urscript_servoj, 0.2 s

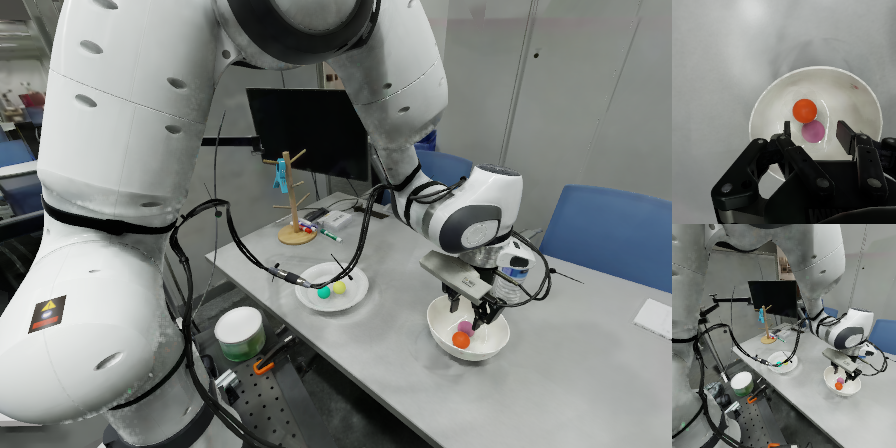R joints -3 29 -4 -123 4 151 -7, 561 -71 107, -1 1 -100, 4 100 1, 56. Camera 92 -326 625, 44 75 -49, 84 -54 -6
servoj([-0.0580, 0.5044, -0.0667, -2.1443, 0.0616, 2.6416, -0.1222])
rq_move(93)

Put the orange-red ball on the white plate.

servoj([-0.0670, 0.5967, -0.0576, -2.1241, 0.0682, 2.7231, -0.1290])
rq_move(92)
